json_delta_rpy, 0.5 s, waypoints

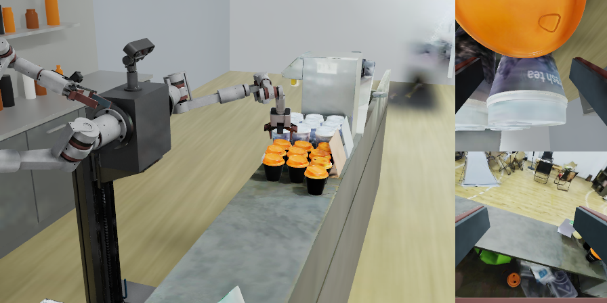R 179 -469 458, 94 3 -35, 13 -96 26, 78. L 459 463 101, -11 58 -81, -98 -20 -1, 78. Camera 983 -1679 837, -32 88 -34, 94 34 0

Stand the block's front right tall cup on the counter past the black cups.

{"right": {"position": {"x": 0.2, "y": 0.0, "z": -0.2}, "rotation": {"roll": 0.0, "pitch": 0.1, "yaw": 0.0}}, "left": {"position": {"x": -6.6, "y": 27.4, "z": -38.2}, "rotation": {"roll": 0.0, "pitch": 0.4, "yaw": -0.1}}}
